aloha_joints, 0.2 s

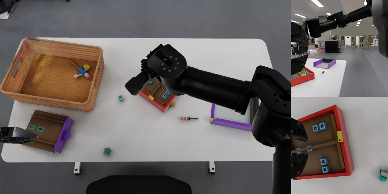R joints -80 -21 99 -81 21 26 73, 550 -77 93, 23 -13 -96, 75 66 8, 28. L joints -13 96 -37 -96 -74 -61 72, 267 297 289, 7 -99 -14, -3 14 -99, 18. Camera 146 -6 872, 39 -1 -92, 2 -100 2
[-0.224, 1.680, -0.646, -1.673, -1.290, -1.058, 1.253, 0.19, -1.396, -0.359, 1.734, -1.417, 0.359, 0.454, 1.270, 0.29]

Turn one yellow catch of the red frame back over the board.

[-0.224, 1.680, -0.646, -1.673, -1.290, -1.058, 1.253, 0.20, -1.358, -0.386, 1.658, -1.386, 0.292, 0.517, 1.238, 0.29]
